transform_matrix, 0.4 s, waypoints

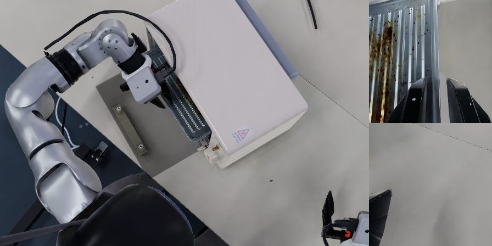R 345 -223 77, 77 53 -36, 58 -82 3, 82. L 238 173 87, 2 -71 -70, -92 27 -30, 15. Camera 69 -39 919, 19 18 -97, 69 -73 0
right matrix: 0.278 0.577 0.768 0.345 0.233 -0.816 0.529 -0.223 0.932 0.032 -0.361 0.077; gripper: 0.082
left matrix: -0.401 -0.916 0.023 0.238 -0.651 0.268 -0.710 0.173 0.644 -0.300 -0.704 0.087; gripper: 0.015

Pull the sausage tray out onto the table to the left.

right matrix: 0.278 0.577 0.768 0.345 0.232 -0.816 0.529 -0.223 0.932 0.031 -0.360 0.077
left matrix: -0.397 -0.918 0.022 0.238 -0.652 0.264 -0.711 0.174 0.647 -0.297 -0.703 0.087; gripper: 0.000
